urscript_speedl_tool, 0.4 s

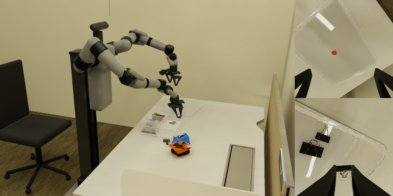R 209 786 1821, 25 96 -7, 96 -24 16, 22. L 191 654 2123, 0 100 0, -42 0 91, 89. Camera 850, 0 34 94, 100 0 0

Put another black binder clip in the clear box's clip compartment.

speedl(in_tool([0.005, -0.012, 0.056, -0.01, 0.00, -0.01]), a=5) # right
rq_move(212) # right
speedl(in_tool([0.000, 0.000, 0.000, 0.00, 0.00, 0.00]), a=5) # left
rq_move(2) # left
